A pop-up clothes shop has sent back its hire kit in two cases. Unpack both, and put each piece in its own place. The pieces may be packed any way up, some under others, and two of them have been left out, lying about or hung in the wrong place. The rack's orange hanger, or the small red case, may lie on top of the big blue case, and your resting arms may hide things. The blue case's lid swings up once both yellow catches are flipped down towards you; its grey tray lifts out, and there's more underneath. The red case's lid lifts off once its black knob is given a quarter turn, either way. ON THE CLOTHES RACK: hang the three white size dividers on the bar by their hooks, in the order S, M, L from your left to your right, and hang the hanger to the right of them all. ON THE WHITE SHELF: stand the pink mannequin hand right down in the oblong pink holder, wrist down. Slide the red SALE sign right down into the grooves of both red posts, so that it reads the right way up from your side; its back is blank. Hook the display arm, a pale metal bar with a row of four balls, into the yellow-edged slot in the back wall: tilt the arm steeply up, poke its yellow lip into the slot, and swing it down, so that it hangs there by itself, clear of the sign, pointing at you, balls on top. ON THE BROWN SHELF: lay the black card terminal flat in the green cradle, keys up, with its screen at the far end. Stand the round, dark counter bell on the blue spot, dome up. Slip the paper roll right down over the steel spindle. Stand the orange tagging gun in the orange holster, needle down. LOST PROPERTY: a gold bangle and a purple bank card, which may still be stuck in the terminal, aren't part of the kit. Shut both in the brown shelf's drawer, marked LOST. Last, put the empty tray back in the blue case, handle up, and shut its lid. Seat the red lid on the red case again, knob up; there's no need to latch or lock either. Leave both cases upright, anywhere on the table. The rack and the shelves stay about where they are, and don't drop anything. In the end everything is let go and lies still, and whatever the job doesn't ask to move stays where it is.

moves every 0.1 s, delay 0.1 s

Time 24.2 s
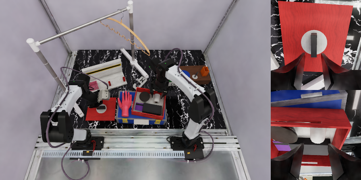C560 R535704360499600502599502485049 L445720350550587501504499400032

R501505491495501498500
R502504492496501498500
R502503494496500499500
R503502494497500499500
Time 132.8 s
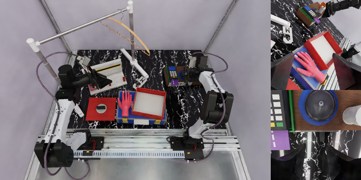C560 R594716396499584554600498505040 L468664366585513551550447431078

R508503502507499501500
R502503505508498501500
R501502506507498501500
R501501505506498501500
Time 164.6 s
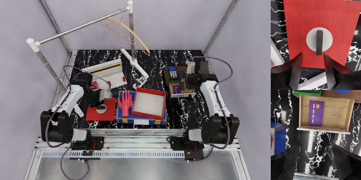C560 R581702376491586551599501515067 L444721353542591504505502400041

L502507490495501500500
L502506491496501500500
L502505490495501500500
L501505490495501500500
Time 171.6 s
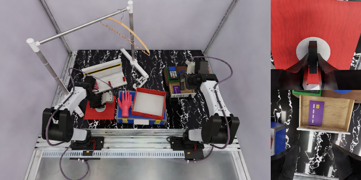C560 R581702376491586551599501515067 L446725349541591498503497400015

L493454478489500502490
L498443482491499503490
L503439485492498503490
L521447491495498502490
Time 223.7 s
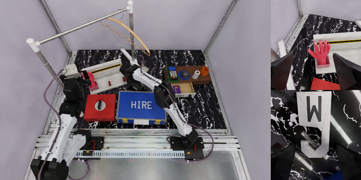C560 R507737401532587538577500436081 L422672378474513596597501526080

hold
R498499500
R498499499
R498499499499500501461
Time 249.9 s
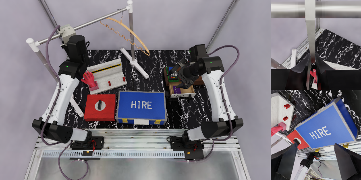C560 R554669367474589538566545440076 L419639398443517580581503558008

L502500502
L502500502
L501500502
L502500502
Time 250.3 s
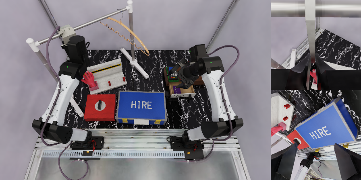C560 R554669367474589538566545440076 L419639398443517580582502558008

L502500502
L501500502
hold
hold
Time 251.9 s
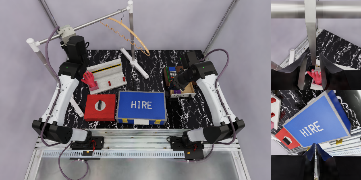C560 R548678357481594529573533440000 L419640398444517581582502557025

R487538464488498490500 L507496479498497500500
R488537464488498490500 L509493477
R488536464488498489500 L510491476
R493527474491499491500 L506492481500497499500
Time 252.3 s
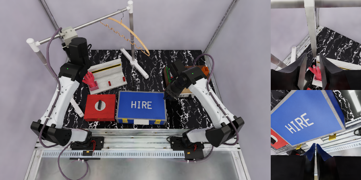C560 R542687346487598518579521442000 L422640393444519581583503556025

R494528473491499491500 L507494482499499498500
R494531472491499490500 L509495482499501497500
R492536469490497489500 L512496481499502497500
R491539472491497491500 L519504477496506494500
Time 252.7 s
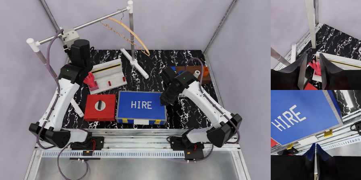C560 R538694338492599510583512445000 L426640390447521582584504554025

R493541480493498492500 L523513473494509491500
R497535488495500493500 L520515477493508491500
R499529493496500494500 L522521476491510490500
R501524496497500495500 L525528475489511489500
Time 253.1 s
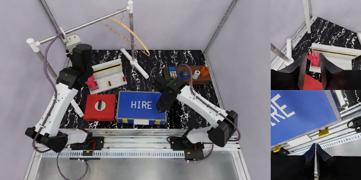C560 R536702333496600505585506447000 L432642384455528585588499547025

R504523496497500495500 L525530476488511490500
R505520494497500494500 L528534473486511489500
R506516494497500494500 L528537472484511488500
R506513494497500494500 L525534475485509490500
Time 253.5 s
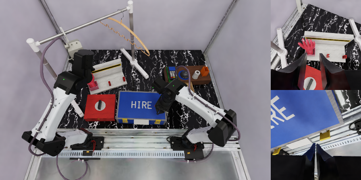C560 R535704333496600505585506447000 L439649377469539587593493536025

R507513494497500494500 L526536473483508490476
R507513494497501494500 L527536471482508489476
R507513494496501494500 L524531474484507490486
R507513494496500494500 L525533472483506490500
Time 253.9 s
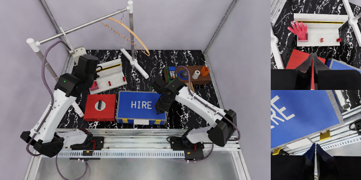C560 R536704333496600505585506447000 L447657370482553583595487529000

R506513494497500494500 L526533470481505490500
R506511495497500495500 L523530472483504491500
R504507496498500497500 L524531471481503491500
R502502499 L525534471479502492500
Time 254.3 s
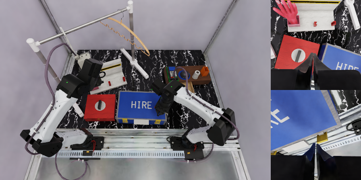C560 R537707332500600502585501447000 L454664364493565576595481526000

L523532474481502493500
L524534473479501494500
L525534470478500494500
L522529473480499495500
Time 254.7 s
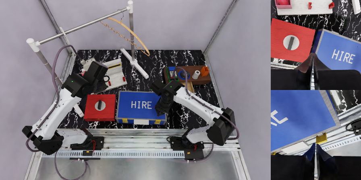C560 R537707332500600502585501447000 L462672358501576564594477526000

L523531471478498496500
L523533470477497496500
L520529472479497497500
L521531470478497498500
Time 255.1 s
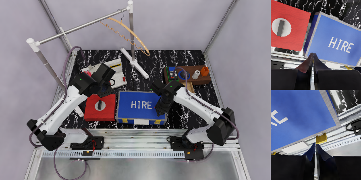C560 R537707332501600502585501447000 L470680351506586550592476530000

L522531469477495499500
L519527472479496500500
L519530470478495501500
L519531469477494502500
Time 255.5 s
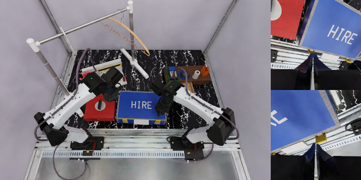C560 R537707331501600502585500447000 L477687346508593535591479536000

L515526471480495503500
L517527472479494505500
L516526473480494505500
L513523475482494506500
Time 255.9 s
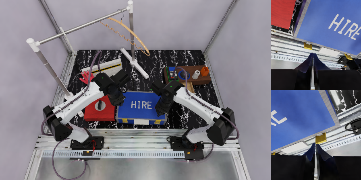C560 R537708331501600502585500447000 L484694340507598519590485542000

L509523478486495505500
L504522482489496505500
L502521484491497505500
L503518488492498505500
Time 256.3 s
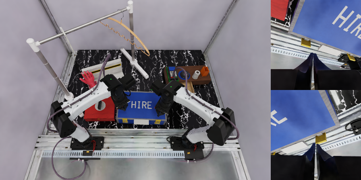C560 R537708331501600502585500447000 L487700336505599509588491546000

L503516490494498505500
L501512491495498504500
L498511490495499505500
L495511490495499505500
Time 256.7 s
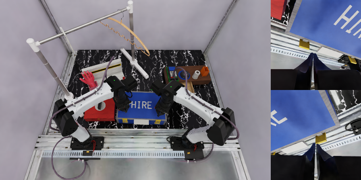C560 R537708331501600502585500447000 L489704336505600507588492547000

L494512490495500506500
L493514490495500507500
L493511491496500506500
L494508491496500506500
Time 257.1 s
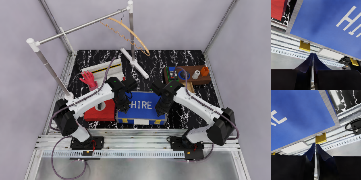C560 R537708331501600502585500447000 L489706335504600506588494547000

L494506492497500505500
L495504492497500505500
L495504492497500505500
L494504492497500505500
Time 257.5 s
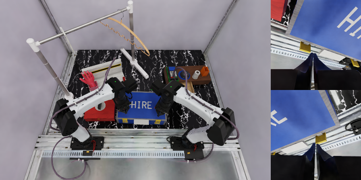C560 R537708331501600502585500447000 L489706335504600505588494547000

L495504493497500505500
L494503495497499504500
L494502496498499504500
L495500497
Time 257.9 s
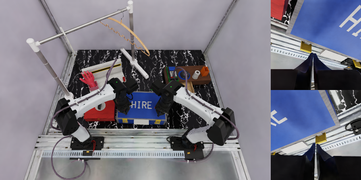C560 R537708331501600502585500447000 L488708333501600503588498547000

L497499498
hold
hold
L500499502
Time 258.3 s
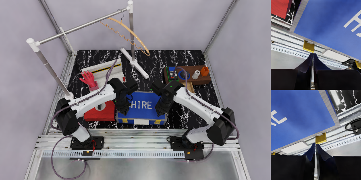C560 R537707331501600502585500447000 L487708333499600502588500547000

L500499502
L501499502
hold
hold
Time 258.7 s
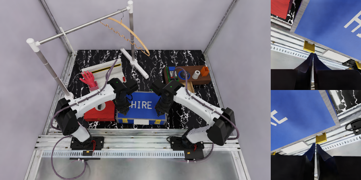C560 R537707331501600502585500447000 L487708333499600503588500547000

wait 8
R498507502501500501500 L503506503501501498500
R496513504502500502500 L506512504502501497500
R497519503 L505518504502500497500
R499525501 L502524501
R501524497500501500500 L499524497500500500500
R502522494499502499500 L498522495499499501500
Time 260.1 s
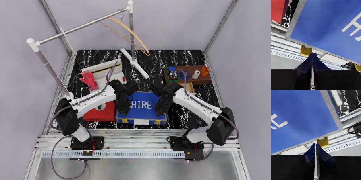C560 R537712332500600503585501447000 L488712334500600504588498547000

R502515486499503499500 L498515486
R501510477499504499500 L497510479499497501500
R499508472500503501500 L498508473500497500500
R498507471502504502500 L499506472501497498500
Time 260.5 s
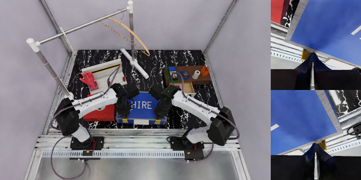C560 R536715327501600501585500447000 L488716329498600503588500547000

R498512472501504502500 L500509472501497497500
R497516474501504502500 L501513474501498496500
R499515483500504501500 L500512482500497497500
R499516487500503501500 L500514486500498498500
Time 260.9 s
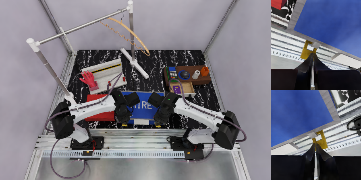C560 R535718319500600502585501447000 L488719321500600505589498546000

R500516490501503501500 L500513489499498498500
R500517488 L499515488
R501516489 L499513489
R502513492500501501500 L497511490
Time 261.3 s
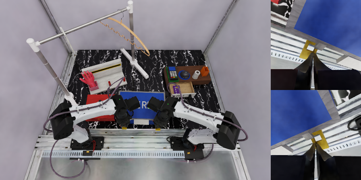C560 R535721316500600503585502447000 L489722318500600505588498547000

R504512493 L496510491499499499500
R506512493499500499500 L494509491499500500500
R507512491 L493509491
R507512491 L492509491498500501500
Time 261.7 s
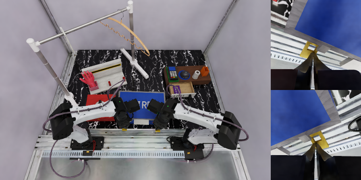C560 R535723316499600503585502447000 L488724317500600505588498547000

R507511492 L493508492
R506508494 L494506494
R505506496 L495505495
R504506496 L495504495
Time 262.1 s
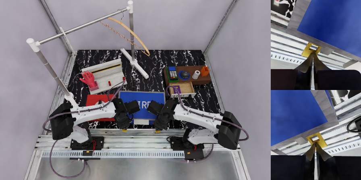C560 R536724315500600502585501447000 L488725316499600504588499547000

R504506496 L495504495
R505506496 L495504495
R504504496 L496503496
R503502498 L498501497
L500500498
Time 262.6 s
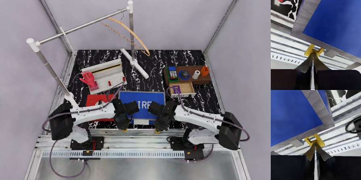C560 R537726314500600502585501447000 L486726315499600504588499547000

hold
hold
hold
hold
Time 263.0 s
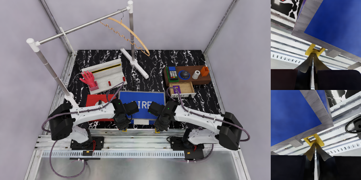C560 R537726313500600502585501447000 L486726315499600503588500547000

hold
R506493495498500496500 L494491496499500503500
R512485490497500493500 L487482491498500506500
R513469489497500493500 L486466490498500506500
R510453491498499495500 L490452492499500505500
R507447501503497498500 L497451499501502502500
